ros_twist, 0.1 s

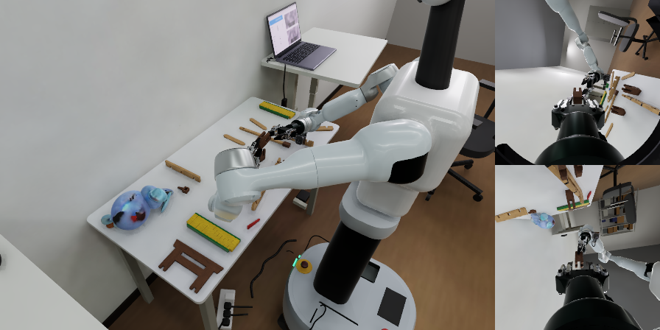R 447 -48 247, 18 95 25, -97 13 19, 45. L 459 19 253, 18 -97 17, -21 -21 -95, 30. Camera -2 800 962, 41 -62 -67, -84 -55 0

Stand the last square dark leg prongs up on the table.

right_twist: {linear: {x: 0.007, y: -0.005, z: 0.010}, angular: {x: 0.04, y: -0.01, z: -0.04}}
right_gripper: {position: 0.046}
left_twist: {linear: {x: -0.009, y: -0.025, z: 0.003}, angular: {x: 0.00, y: -0.02, z: -0.04}}
left_gripper: {position: 0.000}
